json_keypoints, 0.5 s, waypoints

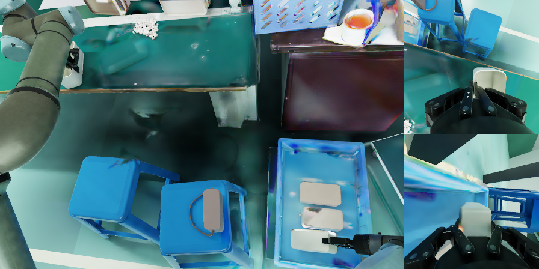R 261 -277 228, 4 80 -60, 4 60 80, 74. L 769 679 836, 3 1 -100, -23 97 0, 4. Camera 157 -12 1584, 40 21 -89, 8 -98 -20
{"right": {"points": [256.6, -372.7, 300.2, 259.8, -305.3, 190.4, 263.2, -248.8, 265.5]}, "left": {"points": [765.6, 678.5, 956.0, 766.0, 691.2, 836.0, 771.6, 667.7, 836.0]}}

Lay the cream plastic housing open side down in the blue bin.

{"right": {"points": [257.6, -380.7, 287.7, 259.9, -317.3, 172.5, 263.1, -252.6, 258.4]}, "left": {"points": [751.3, 642.7, 992.2, 759.2, 656.6, 872.9, 762.4, 636.5, 872.5]}}
